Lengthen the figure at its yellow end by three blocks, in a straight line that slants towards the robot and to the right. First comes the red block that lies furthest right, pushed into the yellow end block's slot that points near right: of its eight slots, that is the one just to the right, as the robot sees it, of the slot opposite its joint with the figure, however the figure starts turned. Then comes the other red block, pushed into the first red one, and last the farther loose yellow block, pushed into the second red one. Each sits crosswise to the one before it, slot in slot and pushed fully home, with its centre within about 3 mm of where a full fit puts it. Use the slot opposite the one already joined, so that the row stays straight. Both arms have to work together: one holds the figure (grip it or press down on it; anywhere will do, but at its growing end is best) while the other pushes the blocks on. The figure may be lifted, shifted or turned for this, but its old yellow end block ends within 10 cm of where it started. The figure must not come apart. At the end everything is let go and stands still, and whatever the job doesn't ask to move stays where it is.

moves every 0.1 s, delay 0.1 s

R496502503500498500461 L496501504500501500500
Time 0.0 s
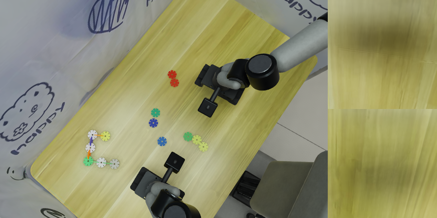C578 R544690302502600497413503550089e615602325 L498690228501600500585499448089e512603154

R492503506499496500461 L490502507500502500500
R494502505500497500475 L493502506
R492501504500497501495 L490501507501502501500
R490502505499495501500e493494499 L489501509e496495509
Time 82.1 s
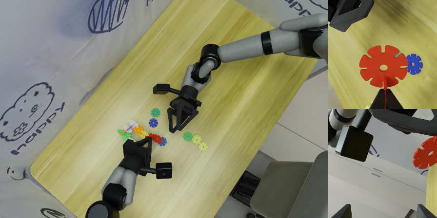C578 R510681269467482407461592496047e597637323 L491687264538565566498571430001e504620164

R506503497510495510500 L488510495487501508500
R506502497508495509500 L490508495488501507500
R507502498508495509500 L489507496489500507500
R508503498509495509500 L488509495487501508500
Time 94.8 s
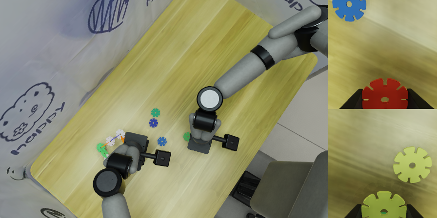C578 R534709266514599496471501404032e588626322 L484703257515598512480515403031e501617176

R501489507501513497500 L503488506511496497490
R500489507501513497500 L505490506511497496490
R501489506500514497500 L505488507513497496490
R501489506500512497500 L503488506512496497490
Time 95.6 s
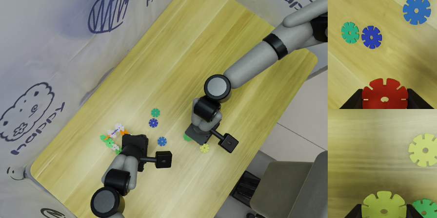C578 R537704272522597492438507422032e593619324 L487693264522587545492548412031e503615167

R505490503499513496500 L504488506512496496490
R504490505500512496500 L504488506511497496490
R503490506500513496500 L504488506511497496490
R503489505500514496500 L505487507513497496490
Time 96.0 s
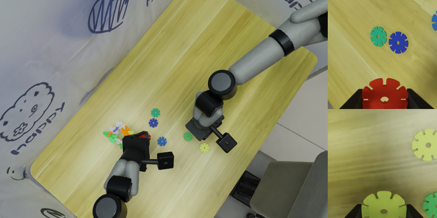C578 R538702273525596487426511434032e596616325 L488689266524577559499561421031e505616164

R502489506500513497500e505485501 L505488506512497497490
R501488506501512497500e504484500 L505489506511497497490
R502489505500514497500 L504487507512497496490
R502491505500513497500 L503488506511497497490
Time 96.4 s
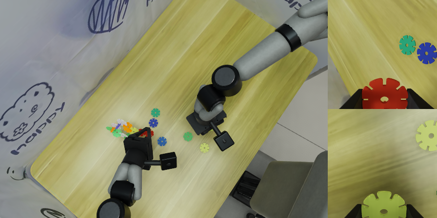C578 R540699276528595483416515448032e598612326 L491684269526564572506573432031e506617162

R503489505500514496500 L503489505511497497490
R503487505500517496500 L504488506512497497490
R502486506500519496500 L502491505509498498490
R499486506500520496500 L502494503505499499490
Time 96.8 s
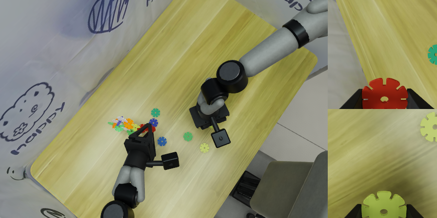C578 R542697277530593478409521465032e601610326 L492679272526552581512582444031e506619160

R494485503500520496500 L500496501
R490485500500519496500 L500497501
R487486497500517496500
R485488495500515497500
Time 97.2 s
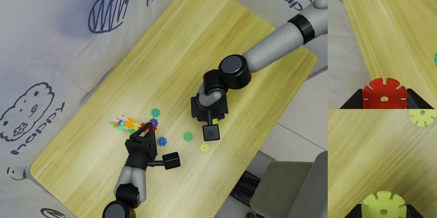C578 R541693280529591470404529495032e602608326 L493678272527548583514584447031e507619160

R485490493499511498500 L499498500
R485490493499511498500 L499498500
R484489495500514497500e487498498
R485490495500512498500e488497498
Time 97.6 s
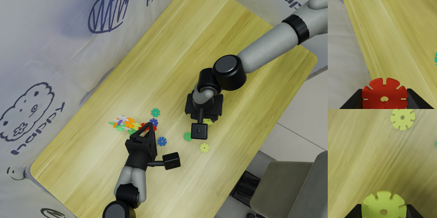C578 R537690279528589465407534513032e599608326 L493678272526548584513584447031e507619160

R485489495500512498500
R485490494499513497500
R484490495499512498500
R485491494499512497500
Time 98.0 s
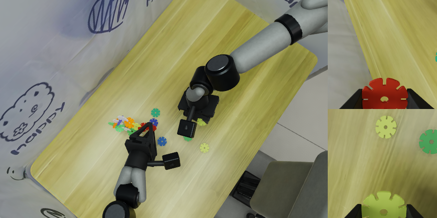C578 R532687278525589461412538528032e595608325 L493678272526548584513584447031e507619160

R486490493500513496500
R487491493500512497500
R487491492499512498500
R486491494499514497500
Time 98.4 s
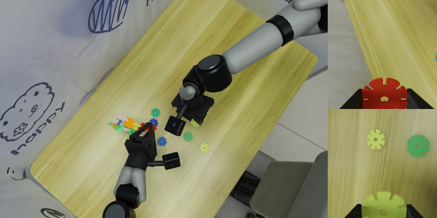C578 R526684277522588458421541545032e591610325 L493678272526548584513584447031e507619160

R487492494499512497500
R487491493499511497500
R487491492499513496500
R487491493499512497500
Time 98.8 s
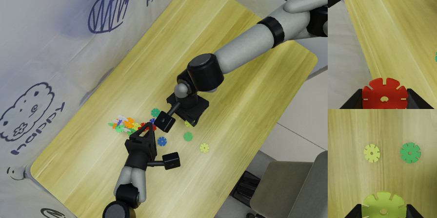C578 R521682276518587454432544559032e586614324 L493678272526548584513584447031e507619160

R488492492499511497500e487506496
R488492493499513496500e487507496
R487490494499512497500
R487489494499510498500
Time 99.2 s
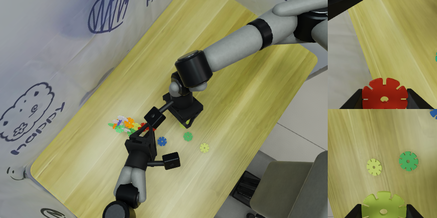C578 R517679275513587452447547570032e582618323 L493678272526548584513584447031e507619160

R492494492498510496500
R492495492498509497500
R491492495499508498500
R490491496499506499500e492489497
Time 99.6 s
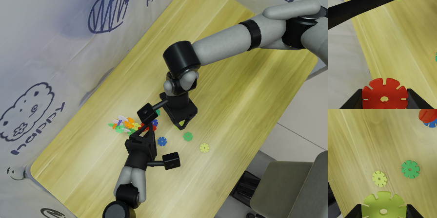C578 R513678273510586449459550577032e578622321 L493678272526548584513584447031e507619160

R491493496499505499500
R491493496500504500500
R492493496500504500500e494476497
R493494496500503500500e494472496
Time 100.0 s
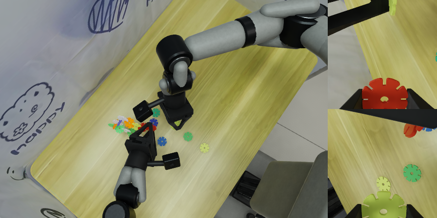C578 R511677273509585449466551579032e576619320 L493678272526548584513584447031e507619160

R492491499500503500500
R492491498
R496496495499501500500e496484496
R496497495e495482495
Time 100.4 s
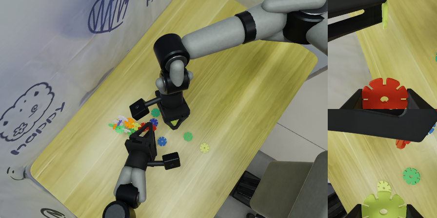C578 R509677273507586449471551581032e574612319 L493678272526548584513584447031e507619160

R493493496499501500500
R490491496
R493495494499501500500
R494496495e495487494
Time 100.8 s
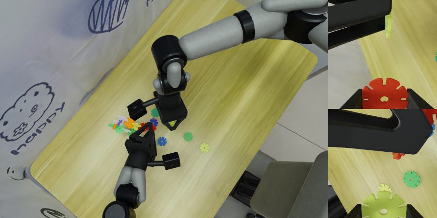C578 R507677273507586449473551582032e573608318 L493678272526548584513584447031e507619160

R494497496e495485494
R493494495
R493494496
R497496496
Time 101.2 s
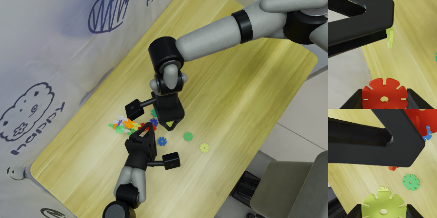C578 R506677273507586449474551582032e571605316 L493678272526548584513584447031e507619160

R498496496
R498496497
R498496496
R498496497e499494498
R498496497
R499498499
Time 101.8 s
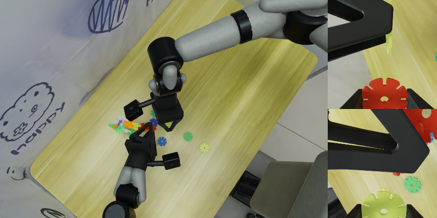C578 R505676272506585448473551582032e570604316 L493678272526548584513584447031e507619160

hold
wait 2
Re499485495
Re497471489
R499496500e496465484
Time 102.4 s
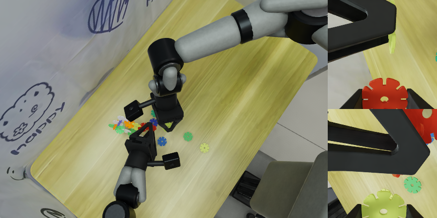C578 R506678272507585448473552581032e570601314 L493678272526548584513584447031e507619160

R496493500e495464481
R498497500e494464477
R499500503
R498498505
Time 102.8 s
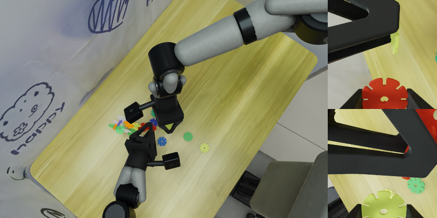C578 R505677271507585448473552581032e568591309 L493678272526548584513584447031e507619160

R499499505
R500501505
R501501503
hold
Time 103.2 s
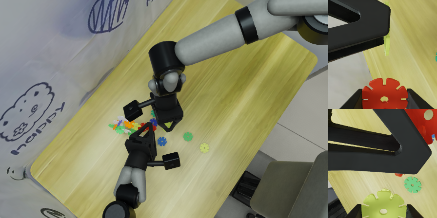C578 R505676272506585448473551581032e568588307 L493678272526548584513584447031e507619160

hold
hold
hold
hold
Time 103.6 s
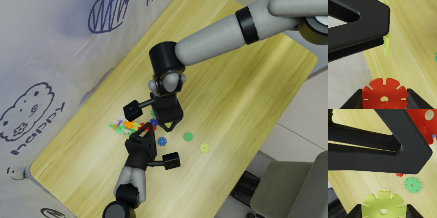C578 R505676272506585448473551581032e568588307 L493678272526548584513584447031e507619160

hold
R499499499
R497498498
R497498497
R497498498
R497499499
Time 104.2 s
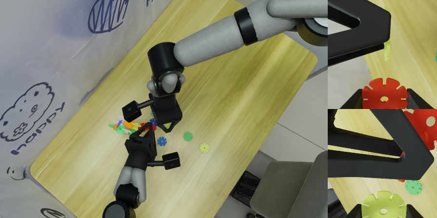C578 R504676271506585448473551581032e567587306 L493678272526548584513584447031e507619160

R497499500
R497499499
R497499500
R497499500
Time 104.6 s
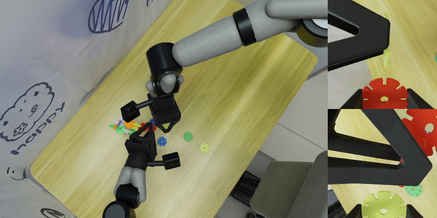C578 R503676271506585448473551581032e567588306 L493678272526548584513584447031e507619160

R498500500
hold
hold
hold
hold
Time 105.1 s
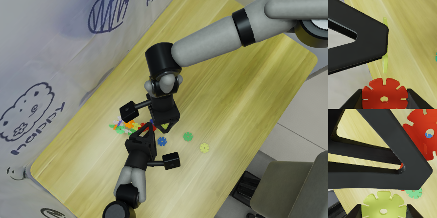C578 R502675271505585448473552581032e566588305 L493678272526548584513584447031e507619160

hold
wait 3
R499500500
R499501500
R498501500
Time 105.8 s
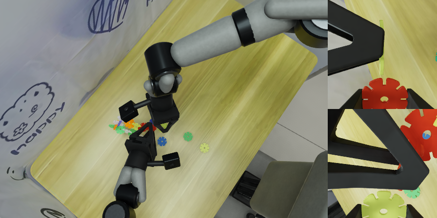C578 R502675271505586448472551582032e566588305 L493678272526548584513584447031e507619160

hold
R498501500
hold
R499501500
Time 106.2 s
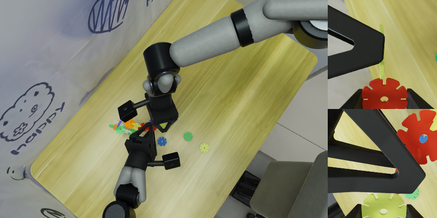C578 R501676271505586449472551582032e566588305 L493678272526548584513584447031e507619160

R499501500
R498501500
R498500499
R498500499
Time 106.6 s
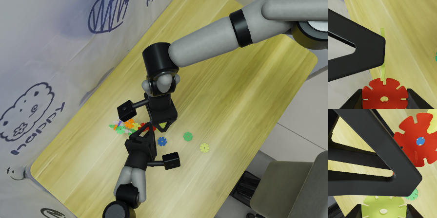C578 R501676271505586448472551582032e565588305 L493678272526548584513584447031e507619160

R498500500
hold
hold
hold
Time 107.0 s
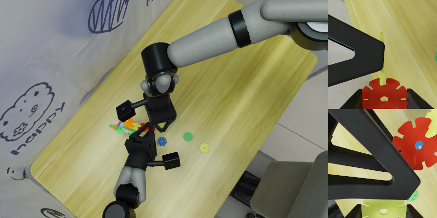C578 R500676271505586448472551582032e565588305 L493678272526548584513584447031e507619160

hold
R499501500
hold
R499501500
R499501500
R499501500
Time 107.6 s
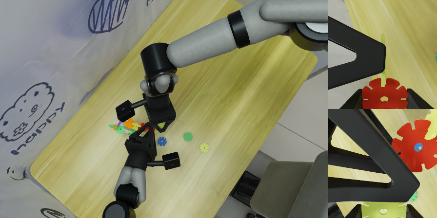C578 R500676271505585448472551581032e564589305 L493678272526548584513584447031e507619160

R498501500
R498501500
R498501500
R498500500
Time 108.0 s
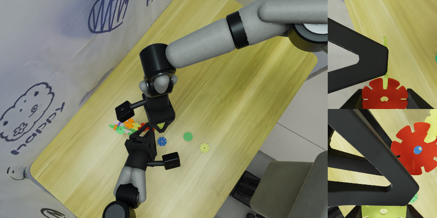C578 R500676271506585448473551581032e564589304 L493678272526548584513584447031e507619160

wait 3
R497500501
R496500501
R495500501
R495501501
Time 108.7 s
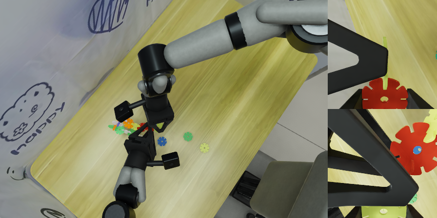C578 R499676271506585448473551581032e563589304 L492678272525548584513584447031e507619160

R495501501
R495501501
R495501502
R494501503
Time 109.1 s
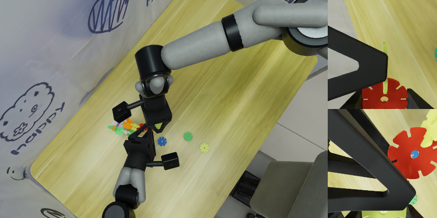C578 R498677271507585448473552581032e562590303 L492678272525549584513584447031e507619160

R494501503
R493501503 L502499501
R495501503 L503499501
R496501503 L503499501
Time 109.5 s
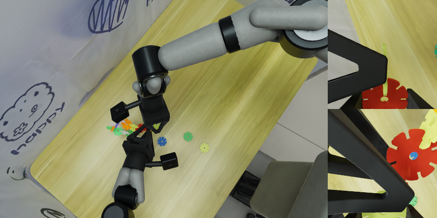C578 R497677271507585448473552581032e561591302 L491678272524549584513584447031e507619159

R497500503 L504498502
R497500503 L504498502
R497500503 L504499502
R497500503 L504499501
R497500503 L504499501
R497500503 L504498502
R499500503 L504499501
R501500503 L504499501
R501500502501501501516 L504499502
R502499501500501501516 L503498502
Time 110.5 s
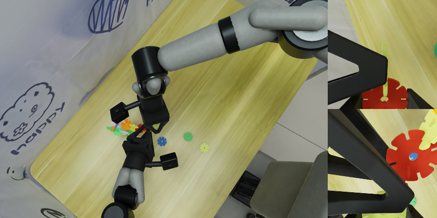C578 R496677271507585448473552581034e561591302 L491678272524549584513584447031e507619159

R505499501500501500511 L502499501
R506499498
R508497498
R509494499 L498500500
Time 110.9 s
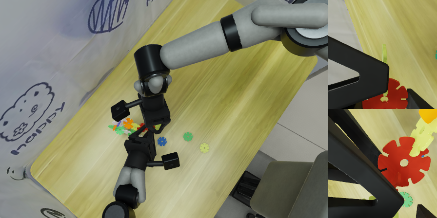C578 R496677272505586449473550582047e562591303 L492678272525548584513584447031e507619160

R511493504 L497501500499499500490
R514493507 L497502499498498500490
R516493507 L497503498498498499490
R515492507 L497504498497498499490
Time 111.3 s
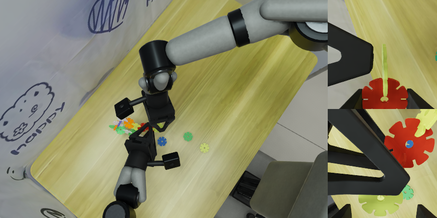C578 R500675274505586449473550582047e565588305 L493678272526548584514584447031e507619160

R511494503 L496503499
R512496503 L496504498497498500490
R515496504 L496504498496498500490
R516495508 L495504498495498500490
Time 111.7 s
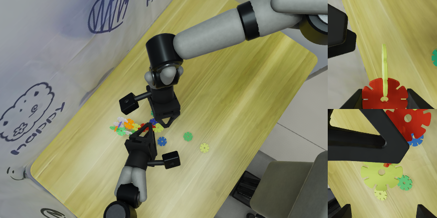C578 R503673276505586449473550582047e568586306 L493679272525550583516582445031e507619160

R515495509 L495503499495498500490
R516495509 L495503499496497500490
R516495508 L496504498496497500490
R515495508 L497504498496498500490
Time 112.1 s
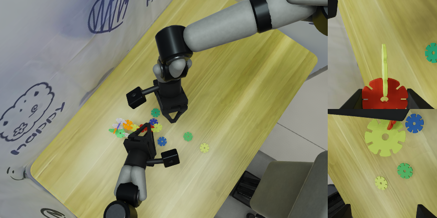C578 R508671279505586449473551582047e573584308 L492681272523554581518580442031e507618160

R515497508 L495505498494497500490
R516497509 L494505498493496500490
R516497509 L494505498493496499490
R516496509 L494505497494496499490
